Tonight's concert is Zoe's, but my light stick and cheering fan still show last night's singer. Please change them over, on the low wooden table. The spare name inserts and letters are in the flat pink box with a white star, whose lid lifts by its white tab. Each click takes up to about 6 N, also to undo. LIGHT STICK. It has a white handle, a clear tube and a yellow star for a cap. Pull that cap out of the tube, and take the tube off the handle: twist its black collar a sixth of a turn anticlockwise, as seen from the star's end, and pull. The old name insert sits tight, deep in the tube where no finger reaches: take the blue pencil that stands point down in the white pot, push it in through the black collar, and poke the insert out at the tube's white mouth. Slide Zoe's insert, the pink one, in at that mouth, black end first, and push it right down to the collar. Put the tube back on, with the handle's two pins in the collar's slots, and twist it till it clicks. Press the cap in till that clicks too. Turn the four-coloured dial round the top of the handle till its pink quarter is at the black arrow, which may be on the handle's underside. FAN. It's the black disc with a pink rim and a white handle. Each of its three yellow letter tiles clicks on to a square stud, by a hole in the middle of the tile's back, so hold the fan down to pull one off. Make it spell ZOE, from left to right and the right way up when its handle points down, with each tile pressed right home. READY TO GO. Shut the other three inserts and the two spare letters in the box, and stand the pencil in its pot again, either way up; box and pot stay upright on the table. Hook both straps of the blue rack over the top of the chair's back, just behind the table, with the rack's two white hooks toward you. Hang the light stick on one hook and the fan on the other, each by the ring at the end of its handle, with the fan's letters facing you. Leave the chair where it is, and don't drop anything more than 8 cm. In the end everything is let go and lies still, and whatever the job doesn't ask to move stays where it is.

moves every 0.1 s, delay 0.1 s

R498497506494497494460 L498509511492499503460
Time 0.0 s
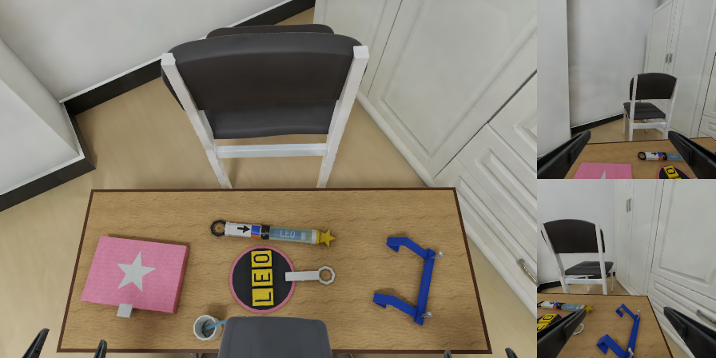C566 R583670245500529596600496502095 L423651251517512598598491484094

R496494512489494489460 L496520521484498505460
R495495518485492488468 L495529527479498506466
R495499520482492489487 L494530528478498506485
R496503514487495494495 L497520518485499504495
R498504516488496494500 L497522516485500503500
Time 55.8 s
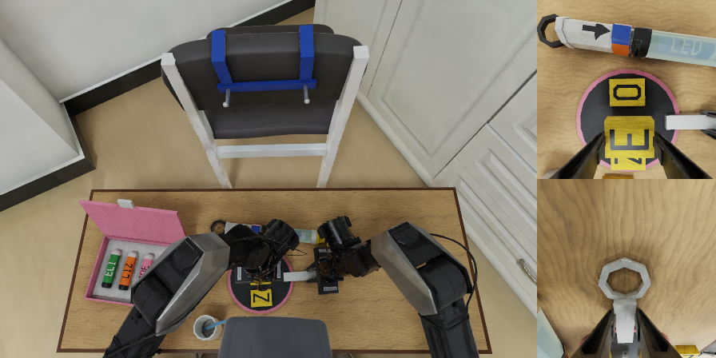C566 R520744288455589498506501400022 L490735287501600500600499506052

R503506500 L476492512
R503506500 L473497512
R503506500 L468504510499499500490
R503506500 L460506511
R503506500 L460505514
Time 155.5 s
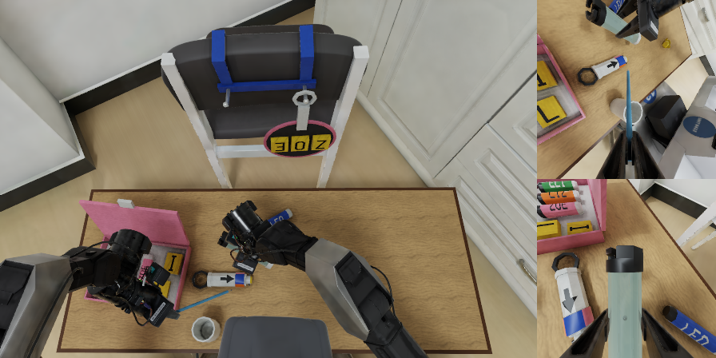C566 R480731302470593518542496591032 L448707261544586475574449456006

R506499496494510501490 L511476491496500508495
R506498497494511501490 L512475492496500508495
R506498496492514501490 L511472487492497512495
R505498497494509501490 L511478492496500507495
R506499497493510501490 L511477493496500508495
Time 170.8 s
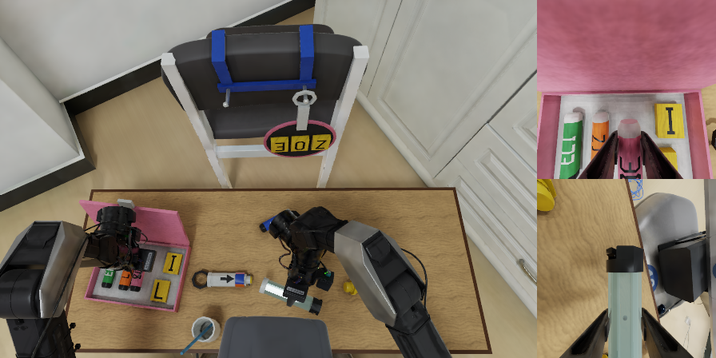C566 R508729272480587454473450418032 L416733297501599514599501487023

hold
L513494499501499499490
L527489496502498498490
L528490494
L529492489501499498490
L531492486500496498490
L536491485500496497490
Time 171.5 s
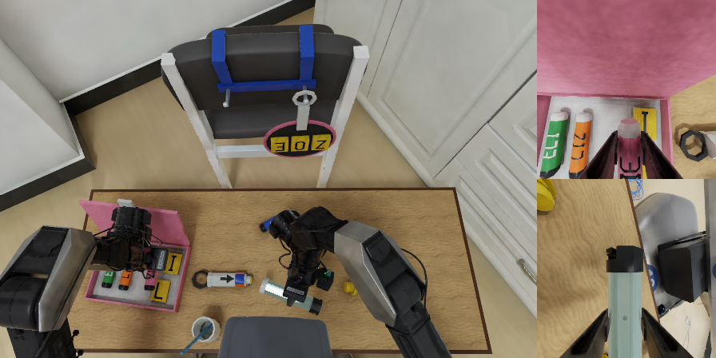C566 R508729272480587454473450418032 L427729296503598518600498493023

L537490486501497497490
L536491484500497498490
L535491483500497498490
L522495487
L518496488499499499490
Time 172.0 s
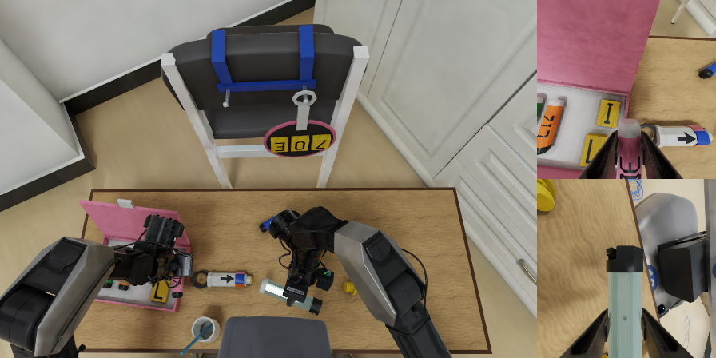C566 R508729272480587454473450418032 L443724292507598521600493501023

L517497490499496500490
L520496489499497500490
L514497492
L511497494500499499490
L510497496500498499490
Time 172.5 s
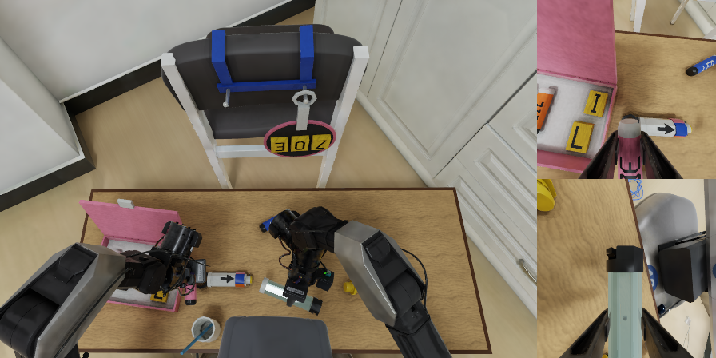C566 R508729272480587454473450418032 L450722288506598521599492507023

L510498496500498500490
L509498496
L508498497500499500490
L508498497500498500490
L508498497501498500490
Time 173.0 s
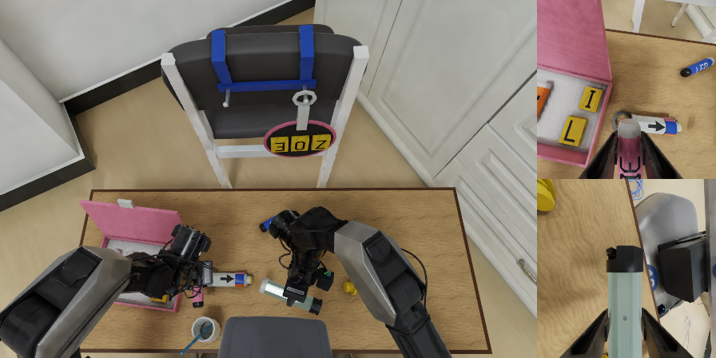C566 R508729272480587454473450418032 L454721286506598521599492511023

L506499498
L503499498
hold
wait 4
L503504498501494498490
L505508498502488495490
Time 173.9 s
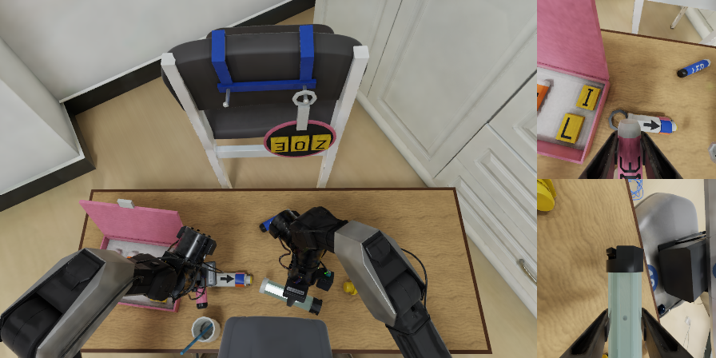C566 R508729272480587454473450418032 L456720286506597523598490514023

L506509497502486495490
L505510495502485495490
L506509496503485495490
L506509496502485495490
L506509497502485495490
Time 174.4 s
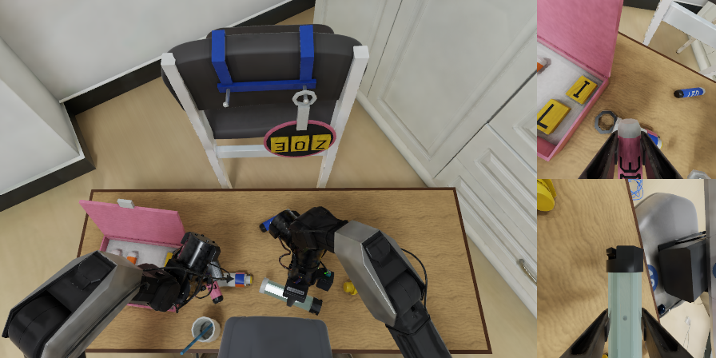C566 R508729272480587454473450418032 L460721288510594533589477540023

L506509497503484495490
L506510496503485495490
L506510496502485495490
L505510496502485495490
L506509497503485495490
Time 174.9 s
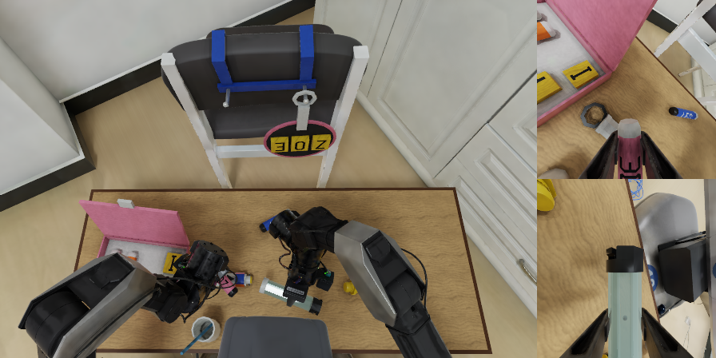C566 R508729272480587454473450418032 L463723289509590542569464563023

L506510496503485496490
L506510496502485496490
L508509497503484495490
L510508499504484494490
L515507496502490496490
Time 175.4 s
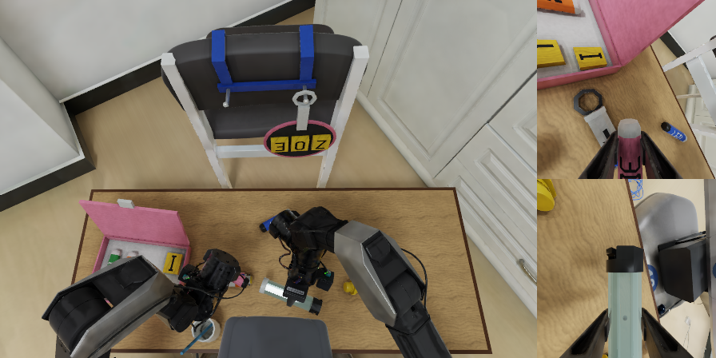C566 R508729272480587454473450418032 L467725290505586551542452577023

L518506492501494498490
L517503494
L513502496
L509502497
L509502497
